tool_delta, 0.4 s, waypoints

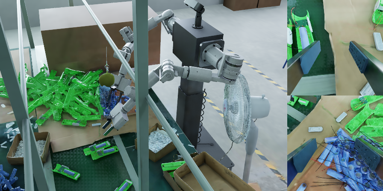R -208 1174 1642, -33 81 -48, -81 1 58, 72. L -241 1235 1420, -66 74 -14, -25 -4 97, 54. Camera 1289, 0 56 83, 100 0 0

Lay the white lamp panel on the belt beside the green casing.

R500500500500500500501 L485536498470504523499
